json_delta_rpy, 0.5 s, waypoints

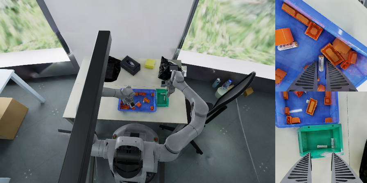R 602 -286 133, 9 5 -100, 100 -4 8, 61. L 531 100 22, 20 14 -97, -58 82 0, 24. Camera -133 -47 1361, 52 3 -86, 7 -100 1

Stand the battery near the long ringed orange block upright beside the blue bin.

{"right": {"position": {"x": 0.3, "y": -0.5, "z": 0.2}, "rotation": {"roll": 0.0, "pitch": 0.3, "yaw": 0.0}, "grip": 0.52}, "left": {"position": {"x": 1.6, "y": -1.4, "z": 0.3}, "rotation": {"roll": 0.0, "pitch": -0.2, "yaw": -0.2}, "grip": 0.00}}
